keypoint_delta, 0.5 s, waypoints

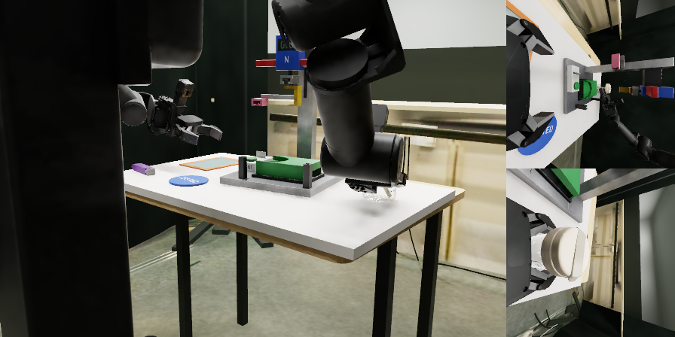R 285 231 962, 42 36 83, 89 1 -45, 71. L -116 186 1261, 79 35 -50, -53 -1 -85, 106. Camera 276, 0 21 98, 100 0 0

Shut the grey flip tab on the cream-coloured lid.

R498502498480500509517501491 L500502499499498497504498505
